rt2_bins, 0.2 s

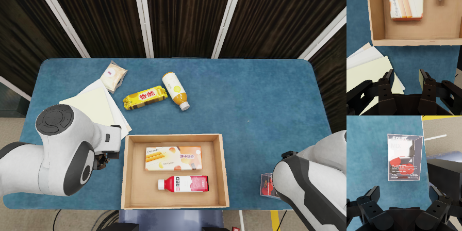R 300 -365 149, -15 2 -99, -98 13 15, 85. L 359 231 175, 0 0 -100, -100 -6 0, 44. Camera 236 5 867, 36 1 -93, 5 -100 1

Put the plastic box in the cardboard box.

0 123 115 122 129 130 125 0 128 128 128 128 128 128 124
